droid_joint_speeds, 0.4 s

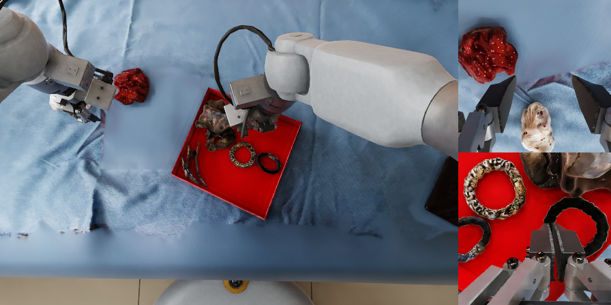R joints 28 80 -111 63 54 -8 -41, 513 -35 40, -6 20 -98, 96 29 0, 5. L joints -15 -44 68 -72 -5 6 66, 537 291 102, 0 -9 -100, -96 27 -3, 57. Camera 293 -7 856, 19 2 -98, 1 -100 -2

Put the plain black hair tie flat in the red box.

[-0.14, -0.06, 0.18, -0.07, -0.21, -0.04, -0.03, 0.82, 0.00, 0.01, -0.02, 0.25, -0.06, -0.13, 0.04, 0.38]
